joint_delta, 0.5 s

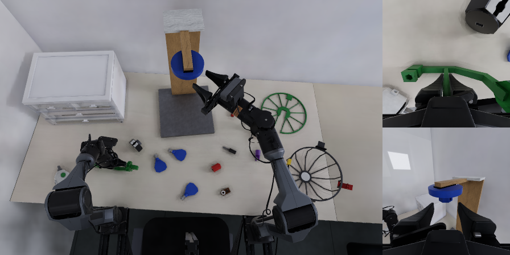R joints 11 88 -85 -88 -35 90, 401 -27 467, 60 80 1, 80 -60 -2, 54. L joints 8 88 -38 0 48 20, 209 339 59, -5 -1 -100, -14 -99 1, 10. Camera -6 -3 1088, 37 0 -93, 6 -100 2

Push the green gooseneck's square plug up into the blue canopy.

R500500500500500500501 L502485490498508495490
